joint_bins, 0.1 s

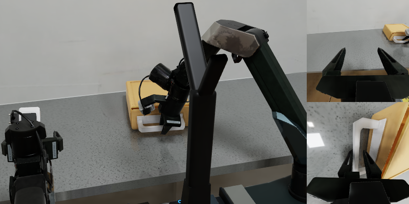R joints 42 123 -72 10 -8 -48, 343 -50 33, 34 21 -92, 94 -10 33, 28. L joints 0 2 0 0 -2 4, 130 327 183, 99 -3 -12, -3 -100 -6, 89. Camera -750 273 695, 86 -23 -45, -26 -97 0

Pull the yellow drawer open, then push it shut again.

127 130 124 131 128 127 81 128 128 128 128 128 128 255
